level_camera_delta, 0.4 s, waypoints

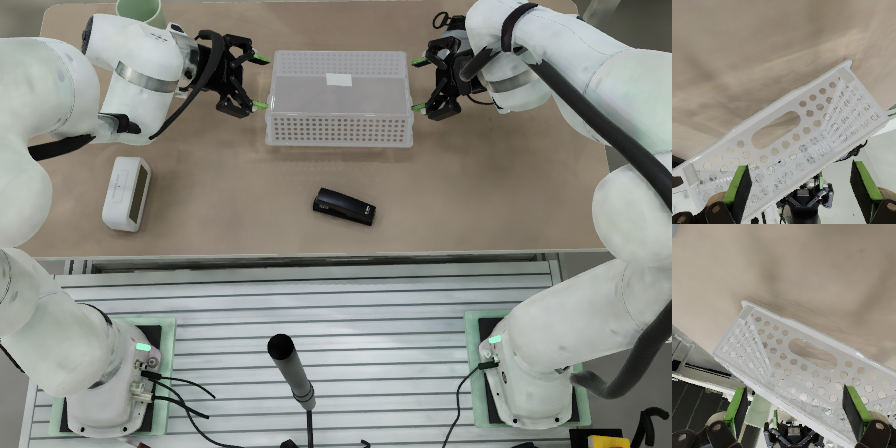R 153 992 661, -66 72 22, -3 27 -96, 82. L -133 993 666, 76 63 16, 3 -27 96, 82. Camera 1085, 0 94 35, 100 0 0

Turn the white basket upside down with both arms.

R492534496473508490500 L508535511474503517500
